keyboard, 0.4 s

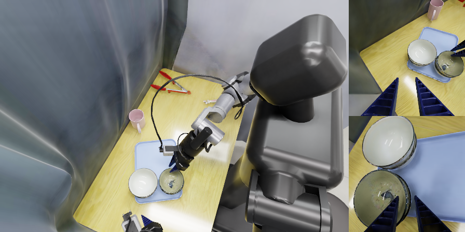R -20 910 262, -56 76 -31, -16 27 95, 30. L -126 750 41, -38 67 64, 86 1 51, 33. Camera 997, 0 86 51, 100 0 0

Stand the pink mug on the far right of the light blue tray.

R> a9 r56 w53 i2 e4 j1 L> x1
